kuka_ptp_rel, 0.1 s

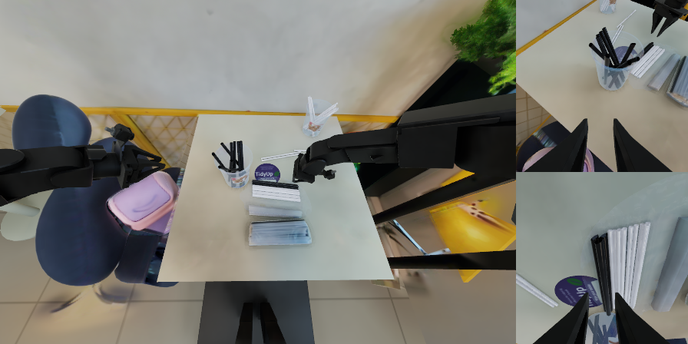R joints -68 31 117 -78 118 -16 -35, 522 -137 87, 4 22 -97, -98 20 1, 25. L joints 26 -77 -56 105 59 -21 -12, 467 292 264, 47 -62 -63, -79 -61 0, 25. Torso joints 0. Base. Camera 219 25 654, 50 -2 -87, 0 -100 3

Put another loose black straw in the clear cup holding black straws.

R: PTP_REL {A1 0.07, A2 -0.33, A3 0.09, A4 1.61, A5 1.45, A6 -1.50, A7 2.09}
R: GRIP(25.5)
L: GRIP(26.4)
